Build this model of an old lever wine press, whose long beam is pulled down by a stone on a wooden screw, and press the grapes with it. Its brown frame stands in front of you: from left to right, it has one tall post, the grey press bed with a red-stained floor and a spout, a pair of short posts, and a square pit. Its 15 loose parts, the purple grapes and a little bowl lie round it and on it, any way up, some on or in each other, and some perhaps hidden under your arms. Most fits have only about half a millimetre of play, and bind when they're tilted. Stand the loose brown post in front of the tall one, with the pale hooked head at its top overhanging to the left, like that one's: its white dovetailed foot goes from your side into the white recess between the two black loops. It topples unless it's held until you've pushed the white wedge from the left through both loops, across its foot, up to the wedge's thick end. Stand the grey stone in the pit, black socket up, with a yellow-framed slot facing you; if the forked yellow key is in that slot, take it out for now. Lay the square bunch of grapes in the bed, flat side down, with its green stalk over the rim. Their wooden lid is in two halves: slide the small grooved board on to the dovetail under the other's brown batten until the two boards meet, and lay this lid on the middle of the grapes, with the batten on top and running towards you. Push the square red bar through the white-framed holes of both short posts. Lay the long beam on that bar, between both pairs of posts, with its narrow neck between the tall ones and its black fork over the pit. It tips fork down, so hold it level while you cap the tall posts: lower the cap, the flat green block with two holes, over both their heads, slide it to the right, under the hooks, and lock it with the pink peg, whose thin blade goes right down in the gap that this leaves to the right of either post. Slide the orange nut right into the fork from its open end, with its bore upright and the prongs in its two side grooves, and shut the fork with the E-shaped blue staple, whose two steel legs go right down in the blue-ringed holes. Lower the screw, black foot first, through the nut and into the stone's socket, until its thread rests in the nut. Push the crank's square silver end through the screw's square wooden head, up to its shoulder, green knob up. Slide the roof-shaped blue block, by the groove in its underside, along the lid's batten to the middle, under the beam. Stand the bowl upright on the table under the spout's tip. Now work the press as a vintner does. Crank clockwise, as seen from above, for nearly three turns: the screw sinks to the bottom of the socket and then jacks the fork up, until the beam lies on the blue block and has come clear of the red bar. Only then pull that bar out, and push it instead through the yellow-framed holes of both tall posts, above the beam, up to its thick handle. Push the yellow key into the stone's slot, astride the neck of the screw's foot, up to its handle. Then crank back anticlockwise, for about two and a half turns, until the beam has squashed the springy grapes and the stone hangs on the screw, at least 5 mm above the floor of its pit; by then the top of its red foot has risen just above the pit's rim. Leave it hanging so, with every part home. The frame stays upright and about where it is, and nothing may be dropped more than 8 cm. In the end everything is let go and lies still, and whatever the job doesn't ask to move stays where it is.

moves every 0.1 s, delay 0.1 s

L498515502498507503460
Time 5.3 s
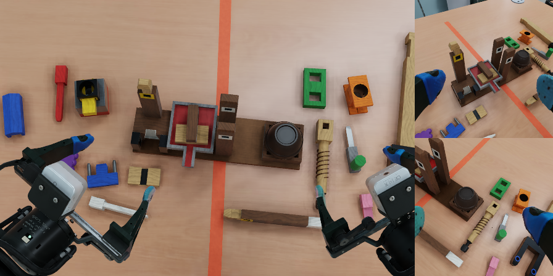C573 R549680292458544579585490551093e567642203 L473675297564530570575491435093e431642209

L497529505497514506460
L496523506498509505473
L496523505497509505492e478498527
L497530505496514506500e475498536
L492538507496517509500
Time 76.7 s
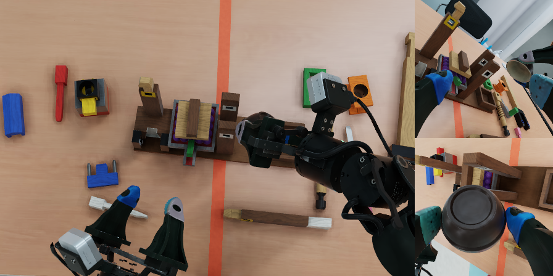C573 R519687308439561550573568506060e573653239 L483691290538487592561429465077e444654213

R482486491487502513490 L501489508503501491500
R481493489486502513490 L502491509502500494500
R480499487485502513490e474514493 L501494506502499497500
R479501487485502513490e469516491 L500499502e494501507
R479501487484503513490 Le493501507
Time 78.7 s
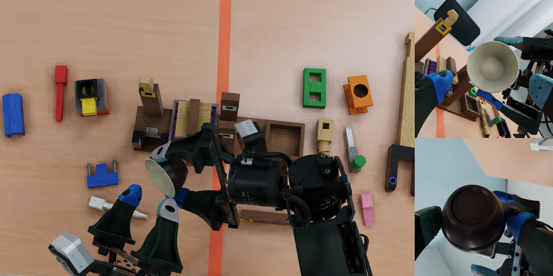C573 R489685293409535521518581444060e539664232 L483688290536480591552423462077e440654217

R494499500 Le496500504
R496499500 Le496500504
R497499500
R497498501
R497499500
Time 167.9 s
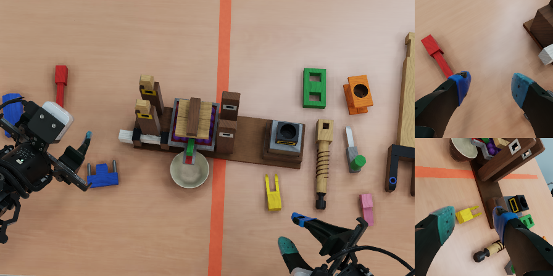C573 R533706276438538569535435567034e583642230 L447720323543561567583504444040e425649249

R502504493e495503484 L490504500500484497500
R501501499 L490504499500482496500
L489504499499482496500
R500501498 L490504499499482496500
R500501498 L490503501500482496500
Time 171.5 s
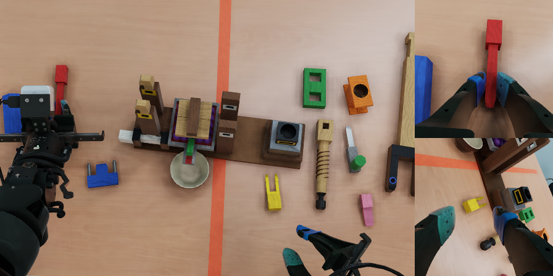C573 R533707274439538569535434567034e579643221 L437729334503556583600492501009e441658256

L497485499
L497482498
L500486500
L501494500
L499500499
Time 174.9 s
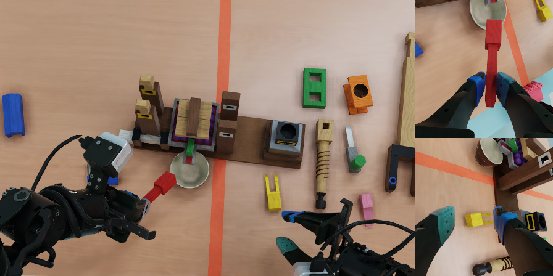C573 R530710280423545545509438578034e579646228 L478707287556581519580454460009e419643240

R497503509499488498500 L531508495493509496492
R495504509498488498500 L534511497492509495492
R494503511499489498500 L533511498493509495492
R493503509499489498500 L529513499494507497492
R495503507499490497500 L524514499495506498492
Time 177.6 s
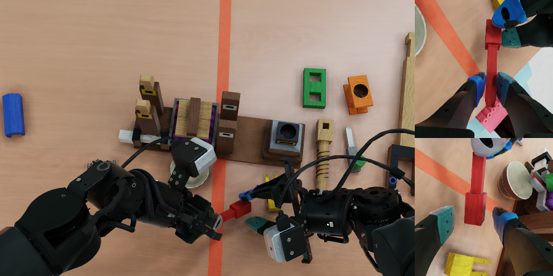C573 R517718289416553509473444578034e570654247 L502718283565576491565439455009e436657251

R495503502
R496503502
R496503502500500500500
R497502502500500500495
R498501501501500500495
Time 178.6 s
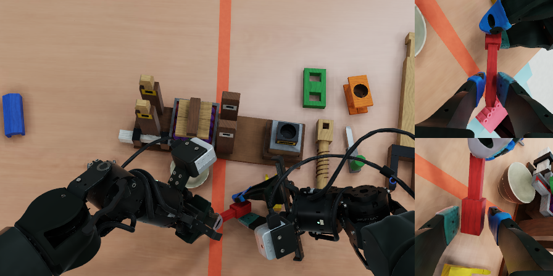C573 R515720290416553509473444578023e568655249 L502718283565576491565439455009e436657251

R500500499500500500494
R500500500500500500494
R500500500500500500494
R500500500500500500495
R500500500500500500495
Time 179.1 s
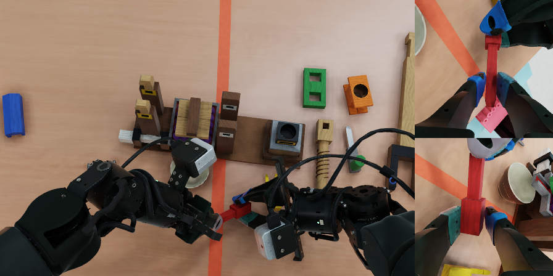C573 R515720290416553509473444578019e568656249 L502718283565576491565439455009e436657251

R500500500500500500507
hold
hold
hold
L500500500501500500517
L500500500500500500517
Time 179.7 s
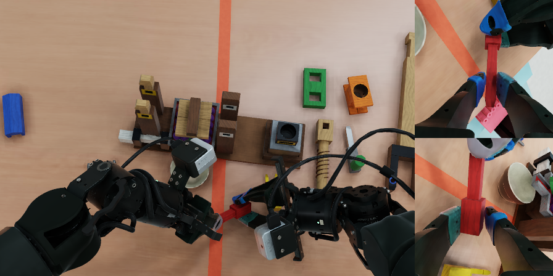C573 R515720290416553509473444578019e568656249 L502718283565576491565439455010e436657251

L499500500500500500513
hold
hold
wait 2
L496495499
L492491499500499500500
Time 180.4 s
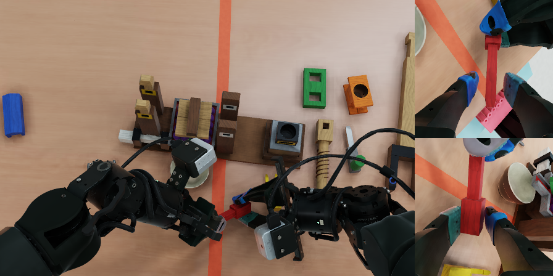C573 R515720290416553509473444578019e568656249 L502717283565576491565439455024e436657250

L488486501
L486484500
L491489500
L497496500
hold
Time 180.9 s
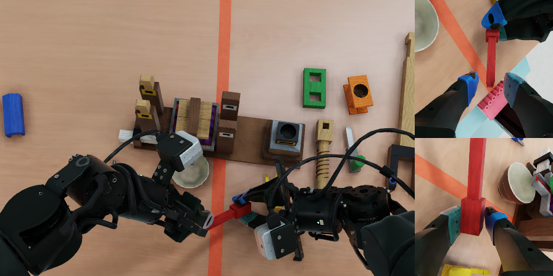C573 R515720290416553509473444578019e568656248 L498712284565576492565439454024e431654250

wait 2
L497496499
L495493500
R500497500496507500500 L491493503507500497530
R499494500491514501500 L490494505515501494530
R499492498489516502500 L488496503517501493518
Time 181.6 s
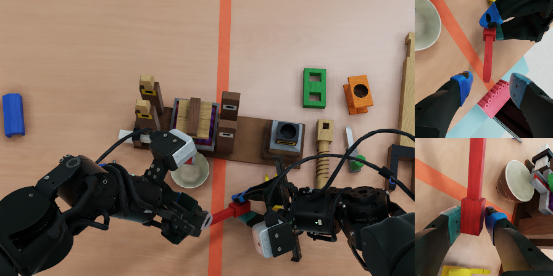C573 R514719290416553512478446581019e568655247 L496709285568574496563440451044e429653248

R500492499490516501500 L489496503517500492500
R500492500491516501500 L488497503517500493500
R499492500490517501500 L488498503516500493500
R500493500490517501500 L488497504517501493500
R500492499490516501500 L486498504516500493500
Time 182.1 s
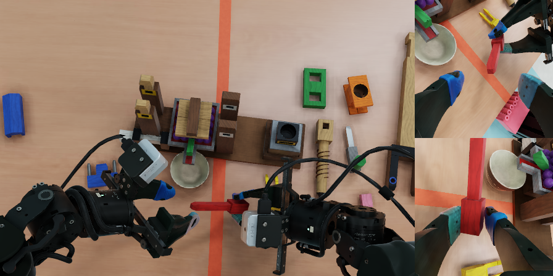C573 R513716289421555526505462593019e570655238 L491707289578560517554450433054e423648241

R499492500490516501500 L486499503516500493500
R497492500490516502500 L487499503516500494500
R497492500491516502500 L488498503516500493500
R498492500490517502500 L488497504516500492500
R499491500490517502500 L488499503516500493500
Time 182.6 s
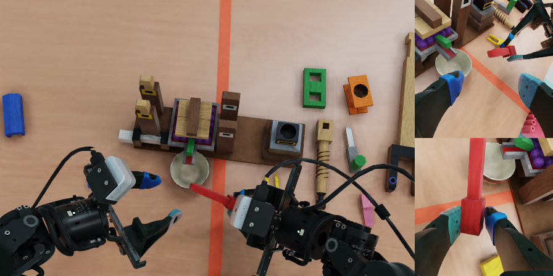C573 R513712289431561539535481592019e567656229 L485704292586539533547467418054e422646237

R498491501491517502500 L488500503516500493500
R499492501491517501500 L488499504516500492500
R499492501491517501500 L487498506517499493500
R499492501490517502500 L488497507517499493500e506507511
R499492501490517502500 L489498505517500493500e508509514
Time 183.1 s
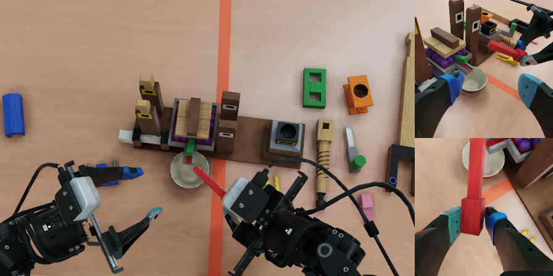C573 R511709288442567546560498580019e561657222 L480701295590513542544487411054e424649238

R499492501491517501500 L493501502510501497500
R499492501491517501500 L498502501
R499492500490517502500
R499492501490518502500
R499493501490518501500
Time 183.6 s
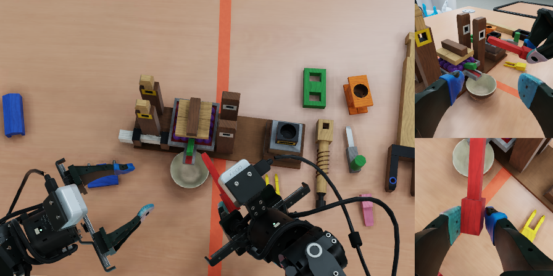C573 R510706288455575549581511558019e553659218 L478701296590508543543493410054e426651241

R498493500490517502500
R498493500491517502500
R498494500491517501500
R496495501490517501500e489504507
R495495502490517502500e492505511
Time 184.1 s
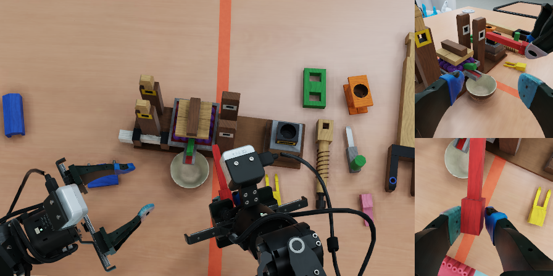C573 R509703288467582547593520531019e544660217 L478701296590508543543493410054e426651241

R493496503491516501500
R493499502491516501500
R493500504493512501500e494505515
R496501506494509501500e501505517
R499500507497505500500
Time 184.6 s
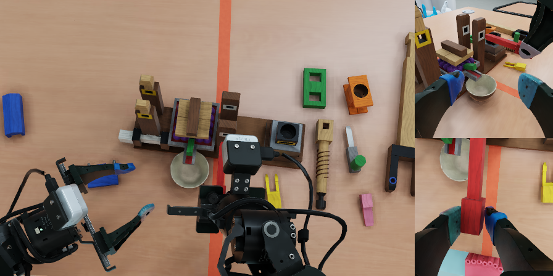C573 R506702290477588541597525501019e539662223 L478701296590507543543493410054e426651241

R500500504498503500500
hold
hold
hold
hold
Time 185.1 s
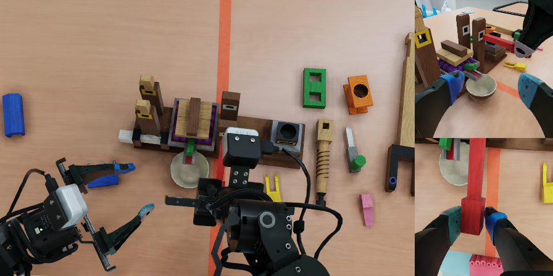C573 R506702290478589540597525498019e539663225 L478701296590507543543493410054e426651241

R501500502
R501501503
R500500503
hold
hold
hold
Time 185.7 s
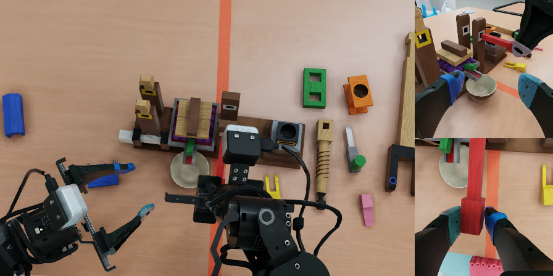C573 R506702291478589540597525498019e539663226 L478701296590507543543493410054e426651241

hold
R502501500
R503501500500500499500
R503501500
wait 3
R500501503
R499500505
R499499505
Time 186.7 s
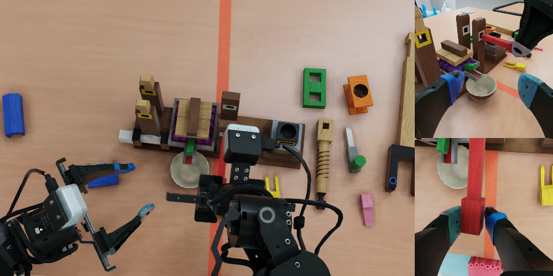C573 R506702292479589540597524498019e539663227 L478701296590507543543493410054e426651241

R499499505
R500500506e505502508
R500500507e506502510
R501500508
R500500504
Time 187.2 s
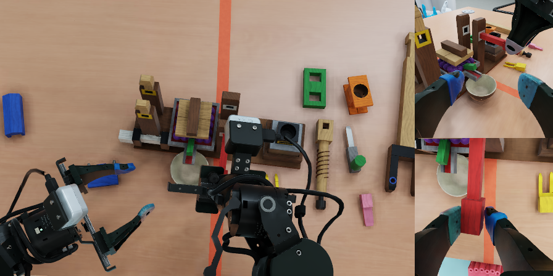C573 R506702295479589540597524498019e540664230 L478701296590507543543493410054e426651241

hold
hold
hold
R500500503
R500500506
R500500507
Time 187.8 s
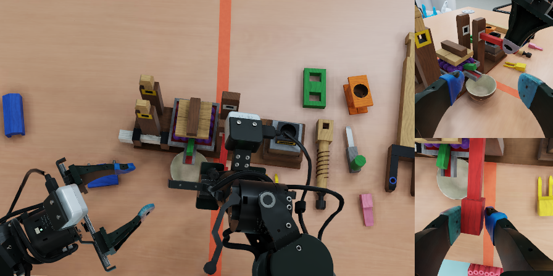C573 R507702296479589540597524498019e540664231 L478701296590507543543493410054e426651241

R501500507
R500500507
R501499509500501500500
R501498511
R502497513e503501512
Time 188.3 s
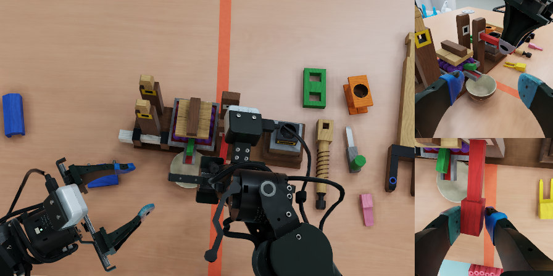C573 R506703298478591536597525497019e540664234 L478701296590507543543493410054e426651241

R503497511e504500509
R503497509503500498500
R502498507
R502497507
R502497506
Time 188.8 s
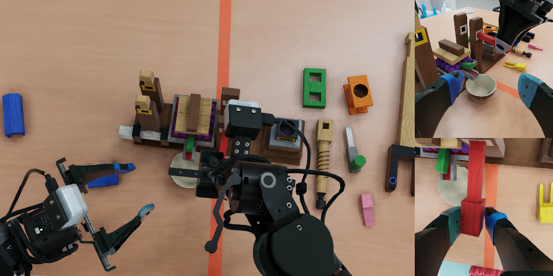C573 R506703299478591536597525498019e540664236 L478701296590507543543493410054e426651241

R502497506
R502498505
R502498504
R501499503
hold
